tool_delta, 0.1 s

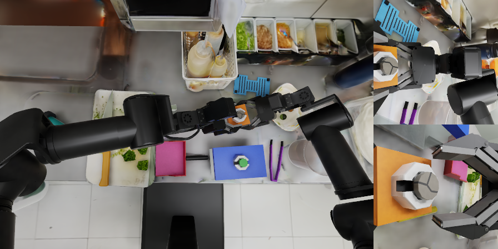R 197 659 118, -80 57 -19, -23 0 97, 64. L 160 575 109, 84 50 20, 23 0 -97, 64. Camera 707, 1 99 14, 100 -1 0

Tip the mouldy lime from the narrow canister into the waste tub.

R500500500500500500490 L499501505500500500502
